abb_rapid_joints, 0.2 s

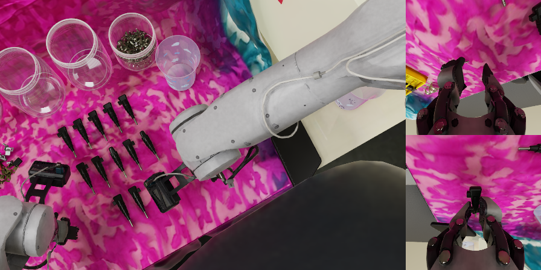R joints 2 -76 -36 -93 -16 -6 55, 318 -51 53, 0 -1 -100, 100 6 0, 13. L joints 11 -39 20 -97 9 13 -54, 339 258 51, -1 -1 -100, -59 -81 1, 27. Camera 195 22 1050, 17 -10 -98, -49 -87 0
T_ROB_R: MoveAbsJ [2.2,-75.6,-36.5,-93.2,-15.9,-6.0,55.0], vmax, fine, tool0;
T_ROB_R: g_MoveTo 13.5;
T_ROB_L: MoveAbsJ [11.5,-39.3,19.9,-96.7,8.7,13.2,-54.2], vmax, fine, tool0;
T_ROB_L: g_MoveTo 27.5;

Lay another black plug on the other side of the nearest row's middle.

T_ROB_R: MoveAbsJ [0.6,-74.9,-33.8,-93.1,-14.1,-1.6,57.0], vmax, fine, tool0;
T_ROB_R: g_MoveTo 0.0;
T_ROB_L: MoveAbsJ [9.9,-35.9,19.8,-97.7,12.7,6.7,-55.7], vmax, fine, tool0;
T_ROB_L: g_MoveTo 27.9;
